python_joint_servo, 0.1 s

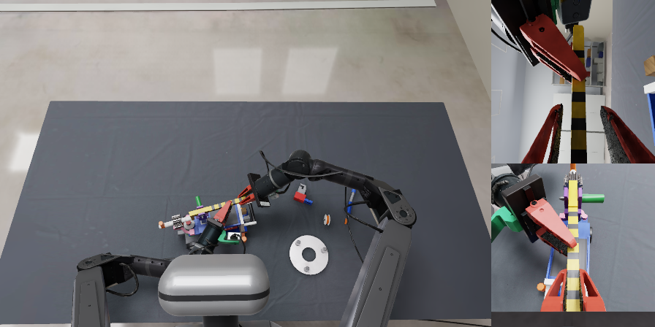R joints 37 145 -78 26 -55 133, 427 -43 231, -18 68 -71, 97 26 1, 14. L joints 4 155 -46 132 73 11, 411 -2 222, 87 -49 1, -1 -2 -100, 34. Camera 65 -30 1208, 45 -3 -89, -3 -100 2
right.servo_j([0.640, 2.537, -1.358, 0.452, -0.957, 2.323])
right.gripper.move(0.014)
left.servo_j([0.076, 2.705, -0.811, 2.309, 1.271, 0.198])
left.gripper.move(0.034)

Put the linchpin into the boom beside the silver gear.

right.servo_j([0.634, 2.532, -1.356, 0.448, -0.951, 2.325])
right.gripper.move(0.000)
left.servo_j([0.067, 2.704, -0.812, 2.303, 1.262, 0.190])
left.gripper.move(0.031)
